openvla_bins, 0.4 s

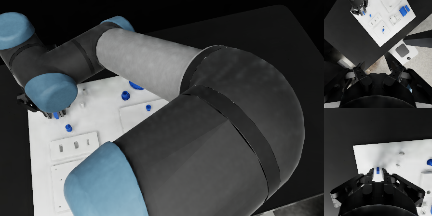R -272 8 831, -1 51 86, 99 -14 9, 26. L -288 136 420, -2 50 86, 90 39 -20, 85. Camera 757, 1 -51 -86

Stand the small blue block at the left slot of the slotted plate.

128 128 128 128 128 128 1 128 128 128 128 128 128 255
